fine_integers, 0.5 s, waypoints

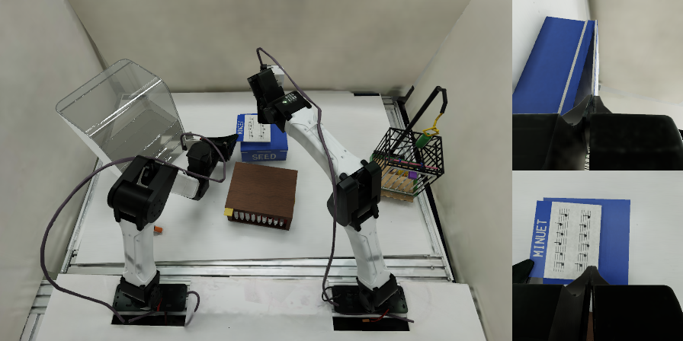R 508 -27 207, 75 3 -66, 5 -100 0, 0. L 498 91 102, 94 -29 -20, 20 -3 98, 2. Camera -80 2 882, 50 1 -87, 1 -100 -1
50827,-2737,20708,-28443,-699,-12890,0,49811,9119,10206,14786,11290,8773,233

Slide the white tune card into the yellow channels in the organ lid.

50728,-2739,20908,-28424,-713,-12894,0,49939,9035,13766,14169,10575,9185,0
